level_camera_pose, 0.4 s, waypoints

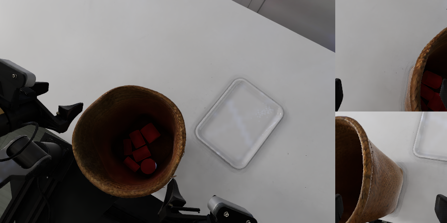R 55 492 -69, -11 75 65, 84 42 -35, 100. L -229 494 134, 43 76 50, 85 -15 -50, 100. Camera 768, 0 98 20, 100 0 0
R514623233489575565584542465100 L443623283543576550585485450100

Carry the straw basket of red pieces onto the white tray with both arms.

R505621235493579561580541456100 L450626279549580536578478442100
